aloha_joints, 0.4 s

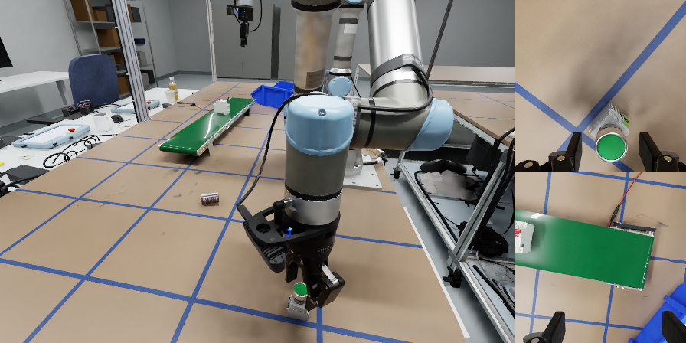R joints 95 -92 87 -92 -92 -2, 495 -203 371, 10 -2 -100, 13 -99 3, 88. L joints 2 -112 -107 -51 91 52, 110 944 63, 0 1 -100, 64 -77 0, 56. Camera 128 1239 458, 17 -85 -49, -98 -20 0
[0.036, -1.958, -1.872, -0.883, 1.582, 0.915, 0.64, 1.664, -1.603, 1.526, -1.601, -1.604, -0.042, 1.00]

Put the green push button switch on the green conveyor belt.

[0.037, -1.970, -1.872, -0.881, 1.581, 0.915, 0.17, 1.664, -1.603, 1.526, -1.601, -1.604, -0.042, 1.00]
